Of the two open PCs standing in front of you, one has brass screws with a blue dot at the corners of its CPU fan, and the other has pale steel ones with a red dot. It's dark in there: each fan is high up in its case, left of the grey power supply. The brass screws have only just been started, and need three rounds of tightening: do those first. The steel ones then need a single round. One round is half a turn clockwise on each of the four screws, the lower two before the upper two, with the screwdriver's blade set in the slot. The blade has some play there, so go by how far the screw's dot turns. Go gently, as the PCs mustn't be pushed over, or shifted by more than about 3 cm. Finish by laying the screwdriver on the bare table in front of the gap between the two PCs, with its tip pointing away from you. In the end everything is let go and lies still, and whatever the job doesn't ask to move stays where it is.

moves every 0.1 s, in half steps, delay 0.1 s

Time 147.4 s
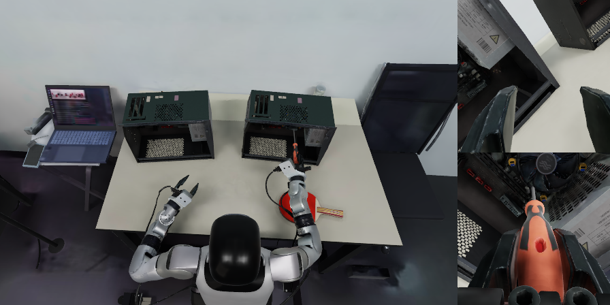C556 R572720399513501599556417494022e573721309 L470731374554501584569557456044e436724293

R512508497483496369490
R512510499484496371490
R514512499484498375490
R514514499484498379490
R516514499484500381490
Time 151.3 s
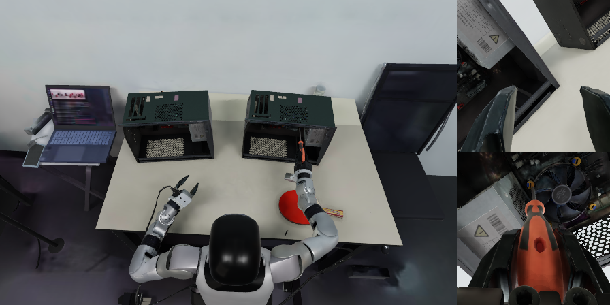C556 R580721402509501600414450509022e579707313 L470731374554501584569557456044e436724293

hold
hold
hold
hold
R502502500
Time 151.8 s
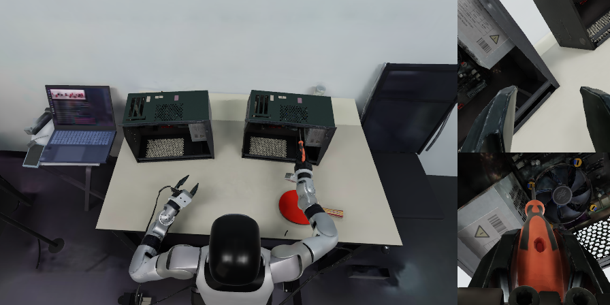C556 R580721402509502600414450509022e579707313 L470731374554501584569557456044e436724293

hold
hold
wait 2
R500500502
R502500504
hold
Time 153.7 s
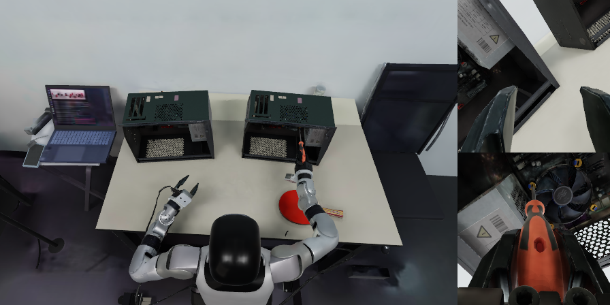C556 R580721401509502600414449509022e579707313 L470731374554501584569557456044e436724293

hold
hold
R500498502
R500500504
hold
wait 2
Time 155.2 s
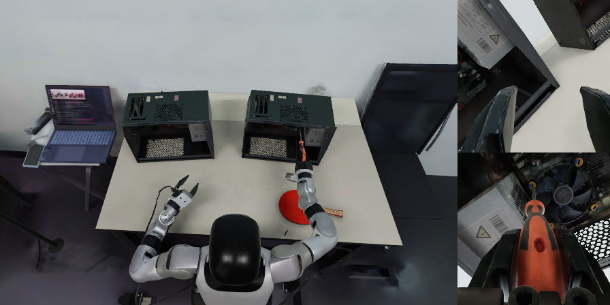C556 R580721402509501600414450508022e579707313 L470731374554501584569557456044e436724293

R500500498
R499500492
R499500490
R503500488
R502500496
R504502502
R504502504
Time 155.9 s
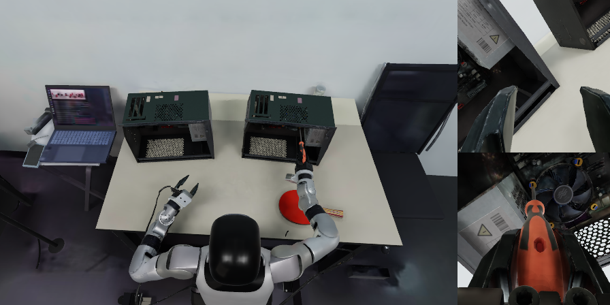C556 R580721401509502600414449508022e579707312 L470731374554501584569557456044e436724293

hold
hold
hold
hold
R500500502
R500500504
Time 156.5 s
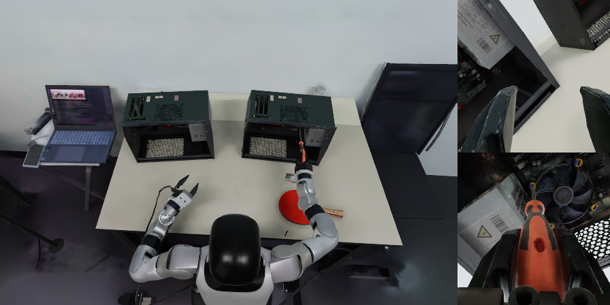C556 R580721402509502600414449509022e579707313 L470731374554501584569557456044e436724293

hold
hold
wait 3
R500500502
R500500504
hold
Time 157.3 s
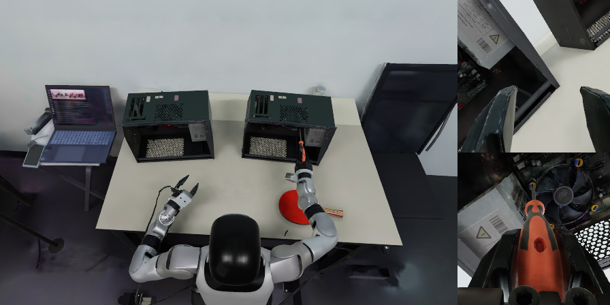C556 R580721402509502600414449508022e579707313 L470731374554501584569557456044e436724293

hold
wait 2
R500500498
R499500492
R501500490
R503500488
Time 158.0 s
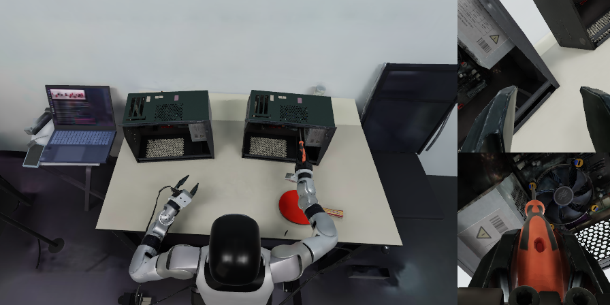C556 R580721402509502600414449509022e579707313 L470731374554501584569557456044e436724293

R504500494
R504500498
R506500500
R506500500
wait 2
R502500502499500492490
R502500504499500488490
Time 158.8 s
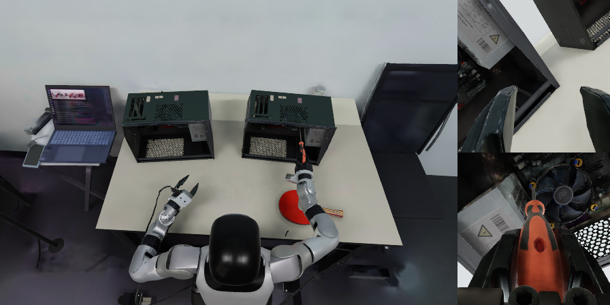C556 R580721401509502600414450509022e579707312 L470731374554501584569557456044e436724293

R500502502499500488490
R498504500498500494490
hold
hold
hold
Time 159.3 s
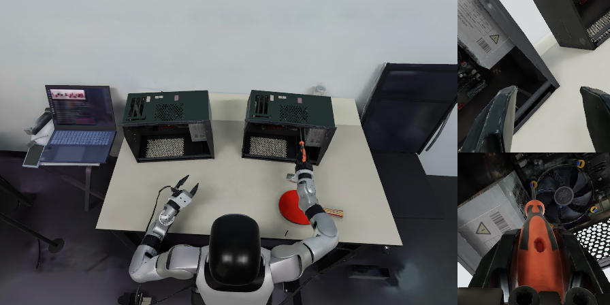C556 R580721402509502600412454509022e579706313 L470731374554501584569557456044e436724293

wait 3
R502500502
R500498504
hold
hold
R496504500
R496504500
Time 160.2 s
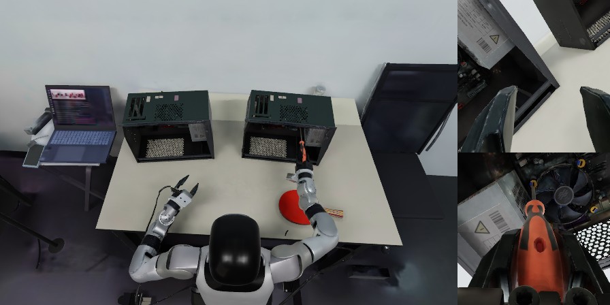C556 R580721402509502600412454509022e579706313 L470731374554501584569557456044e436724293

R498502500
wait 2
R500502502
R500502504
R500502504
hold
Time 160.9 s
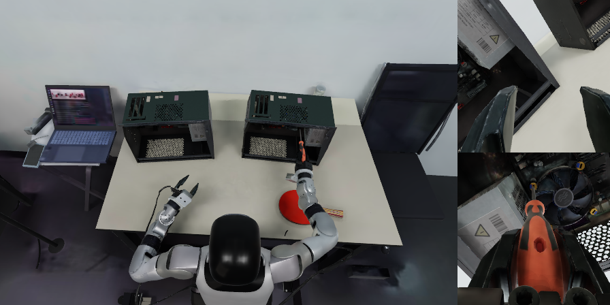C556 R580722402509502600412454509022e579707313 L470731374554501584569557456044e436724293

hold
hold
R500498504
R500498504
hold
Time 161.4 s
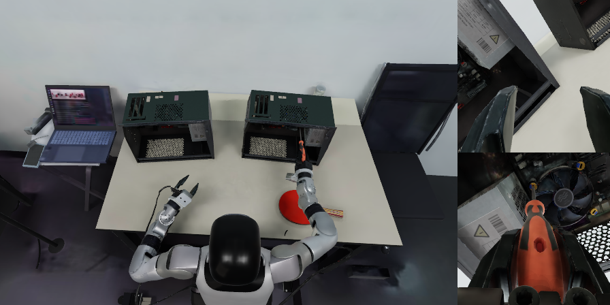C556 R580721403509502600412454509022e578707314 L470731374554501584569557456044e436724293

hold
hold
hold
R500500500503500514490
R502498500504500528490
R506496500506500552490
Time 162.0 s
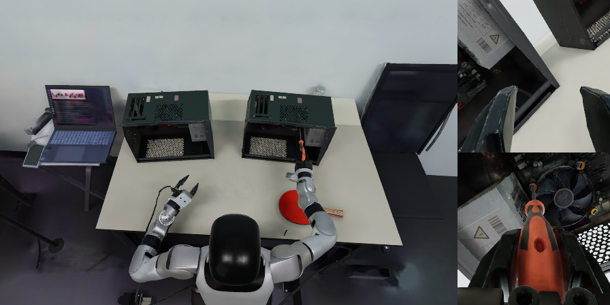C556 R580721403509502600415449509022e578707314 L470731374554501584569557456044e436724293

R506498500506500570490
R508498497506502580490
R508498497507502582490
R508498497509502582490
R508500497509500582490
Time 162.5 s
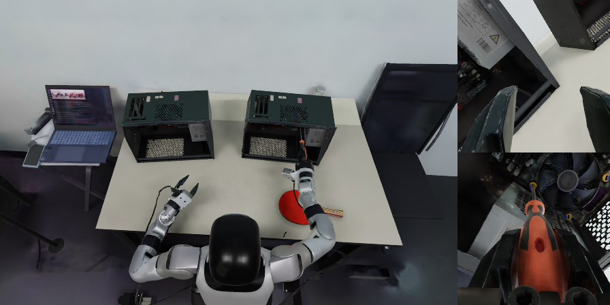C556 R581722403509501600455411506022e578710313 L470731374554501584569557456044e436724293

R508500497509500584490
R508500497509500584490
R506500498507500582490
R506500498507500582490
R506500498509500582490
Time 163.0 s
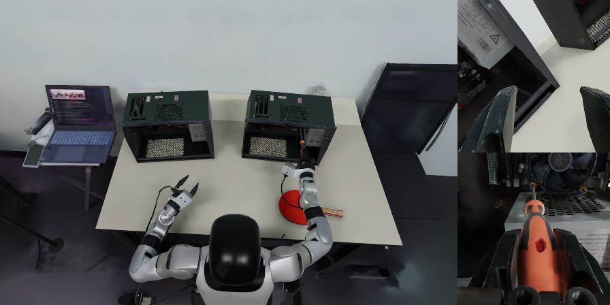C556 R581722403510502599515401500022e576714312 L470731374554501584569557456044e436724293

R508500497509502582490
R508500497509500582490
R508500497509500582490
R506500498509500582490
R504500498509500582490
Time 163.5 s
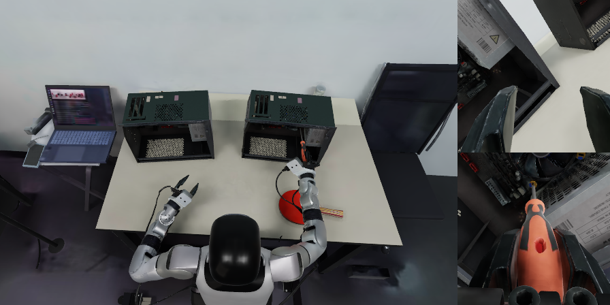C556 R581723403511502599570429494022e573718311 L470731374554501584569557456044e436724293

R504498498508500580490
R504498498508500580490
R504498498508500580490
R502498496508500580490
R500498496508500580490
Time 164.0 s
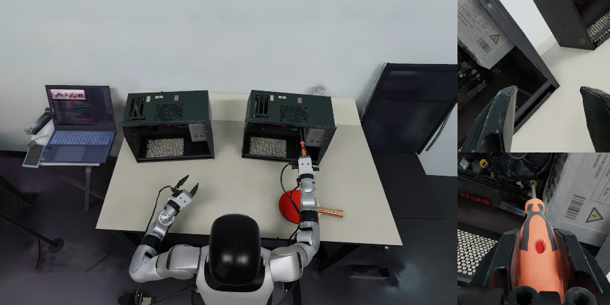C556 R580723403510504599598483491022e569722312 L470731374554501584569557456044e436724293

R500498496508500580490
R502498496510500579490
R502496496508500580490
R502496498508502580490
R500496498508502578490
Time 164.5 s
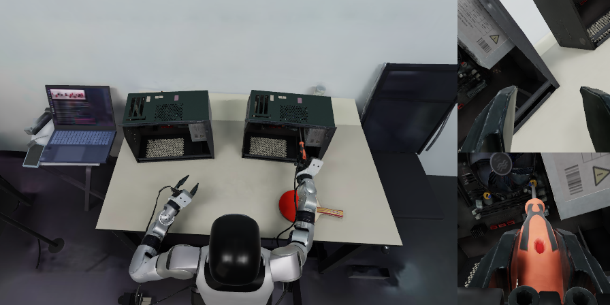C556 R580723403509504600589544490022e565725313 L470731374554501584569557456044e436724293

R502496496507502564490
R502494496506502550490
R504494496504502526490
R504494498503502510490
R504494498
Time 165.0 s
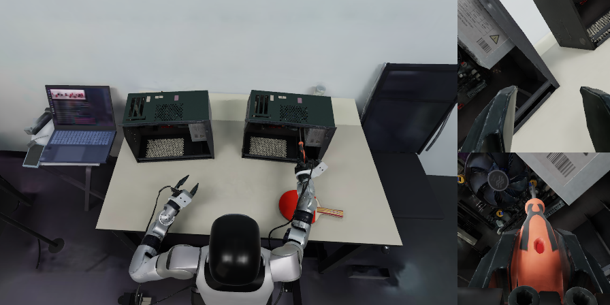C556 R579723403508504600569572491022e562726314 L470731374554501584569557456044e436724293

R504494498
R504494498
R504494498
R504496498
R504496498
R504496498
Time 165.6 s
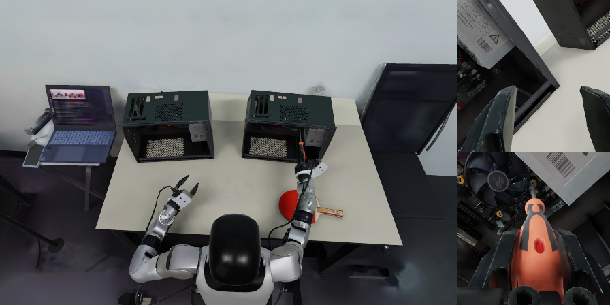C556 R579722403509504600569572491022e562726314 L470731374554501584569557456044e436724293

R502496498
hold
hold
hold
hold
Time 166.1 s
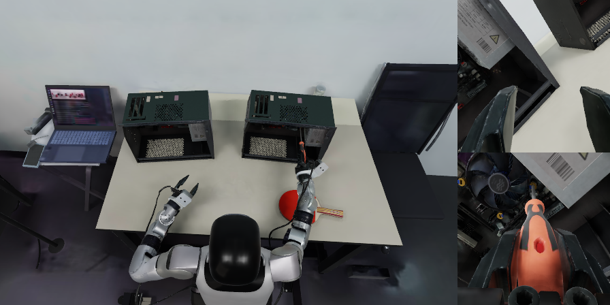C556 R580722403509503600569572491022e562727313 L470731374554501584569557456044e436724293

R500500496499500486490
R501500492498500472490
R501500488497500466490
R497500486496498470490
R477496492494494448490
R476492496492494422490
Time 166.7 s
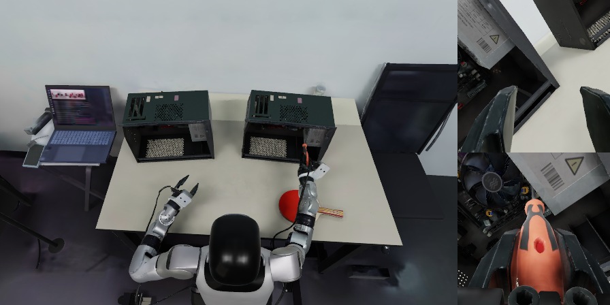C556 R582722400512504599584553488022e565727311 L470731374554501584569557456044e436724293

R470484498490496398490
R464478499487494391490
R458472499487496385490
R456470500486496381490
R454470502484498379490
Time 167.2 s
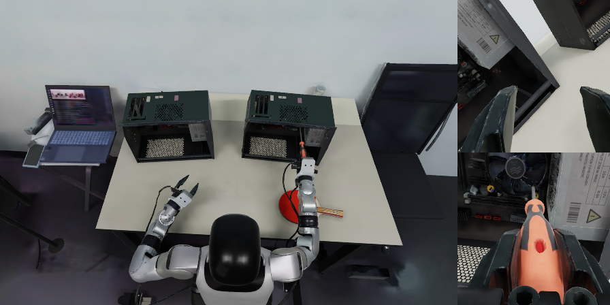C556 R576717399511502599596472490022e571722309 L470731374554501584569557456044e436724293

R456466504484500377490
R458460505486502375490
R464462505488504375490
R470466506488504377490
R474468506488506379490
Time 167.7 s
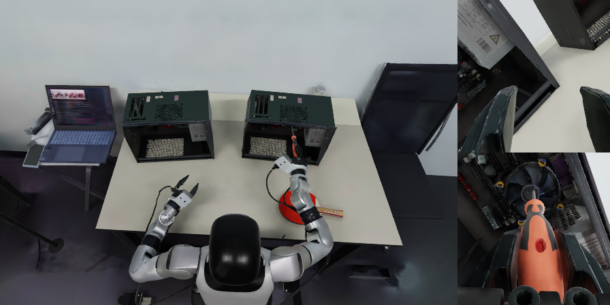C556 R567708400508501600532405499022e578711312 L470731374554501584569557456044e436724293

R483470507489508383490
R489472509491508384490
R497480510493506390490
R507484509496506396490
R511488511499506434490
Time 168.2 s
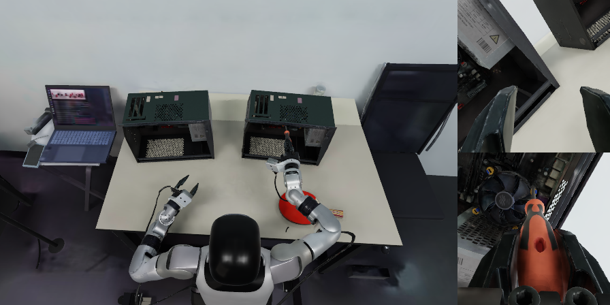C556 R561704401505503600448415506022e579699316 L470731374554501584569557456044e436724293

R515486515502508470490
R513484513506508494490
R511476509508506499490
R510474505508506501490
R510474505508506501490
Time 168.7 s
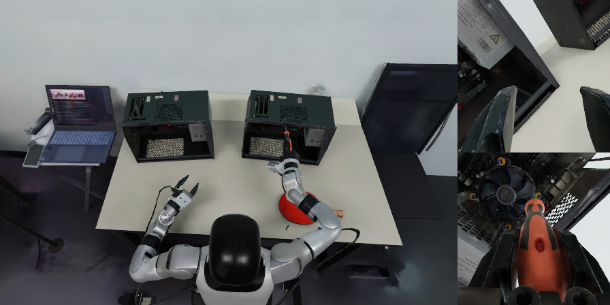C556 R562705402506506600437423508022e579696317 L470731374554501584569557456044e436724293

R512472505510506501490
R513472507510508501490
R510474505508506501490
R506484504506504502490
R502492502
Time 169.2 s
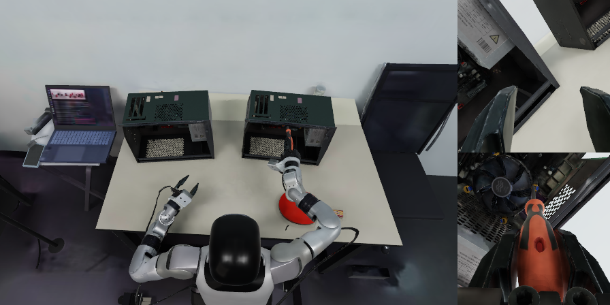C556 R563703403508502600437423507022e578696317 L470731374554501584569557456044e436724293

R502496500
hold
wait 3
R500502502499500510490
R502502504502500522490
R502504504500500520490
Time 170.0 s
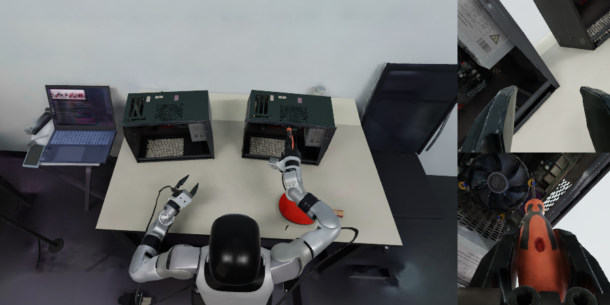C556 R563701403508501600441419506022e578697317 L470731374554501584569557456044e436724293

R504504502499500510490
hold
hold
R502504500
R502504500
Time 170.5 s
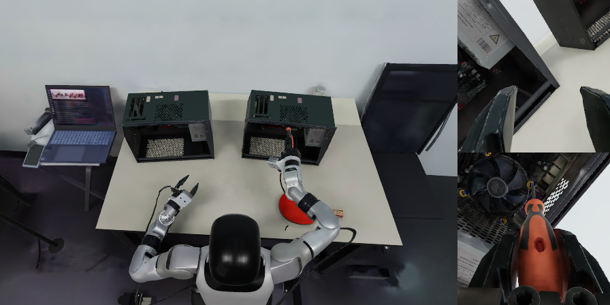C556 R563702403508501600444417505022e578697318 L470731374554501584569557456044e436724293

hold
hold
R502502502
R502500504
R502500504
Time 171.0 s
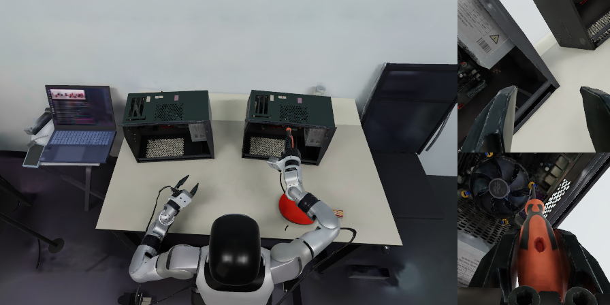C556 R564702404509502600445417506022e578697318 L470731374554501584569557456044e436724293

hold
R496498500
R496498500
R496498500
hold
hold
R498498500
R498496502
R498498502
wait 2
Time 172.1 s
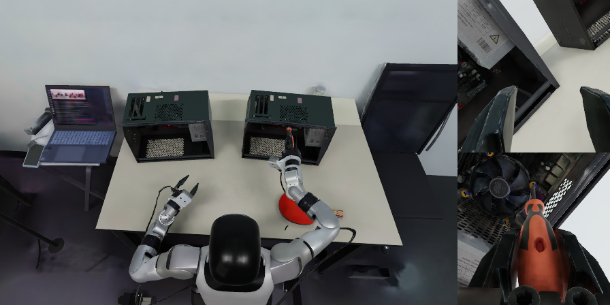C556 R564702404509502600445417506022e578697318 L470731374554501584569557456044e436724293

hold
hold
R500498504
hold
hold
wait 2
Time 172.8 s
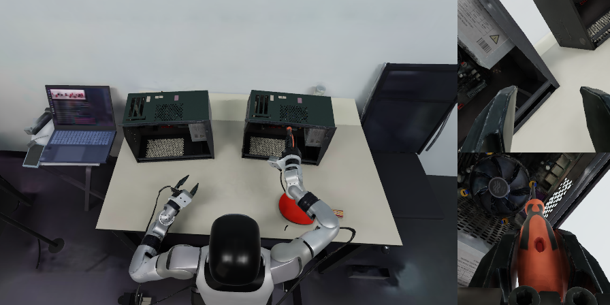C556 R564702405509502600445417506022e577698318 L470731374554501584569557456044e436724293

hold
R500500502
R500500502501500516490
R502500502502500530490
R504500500506502552490
R506502500507502568490
R510500499508502578490
R510500497507502582490
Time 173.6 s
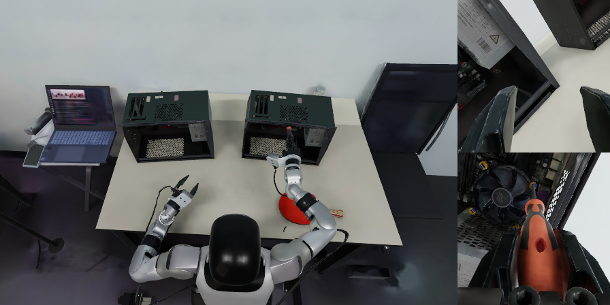C556 R564703405509501600480402503022e576702318 L470731374554501584569557456044e436724293

R510500497507502582490
R510500497509502582490
R508502497509502582490
R508502497509502582490
R508502497506502580490
